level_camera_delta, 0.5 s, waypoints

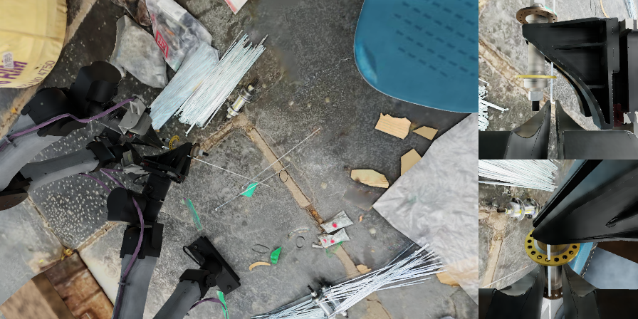R -354 585 -133, 17 50 85, 11 -87 49, 16. L -424 569 -128, 66 52 -55, -17 -61 -78, 5. Camera 758, -34 91 -24, 94 35 0

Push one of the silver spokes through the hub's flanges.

R486500507499501500484 L500500500500500500495
